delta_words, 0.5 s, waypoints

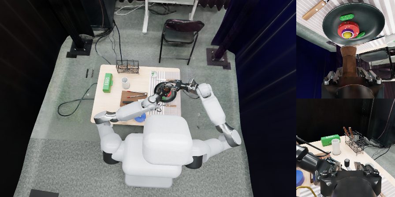R 161 1110 544, -79 48 39, 44 0 90, 39. L 181 1187 551, 54 49 68, -79 1 62, 38. Camera 1351, 1 94 35, 100 -1 0

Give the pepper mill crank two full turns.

R left 13 down 10 away 6 tipaway 0 open 1 L right 0 tipaway 0 close 38
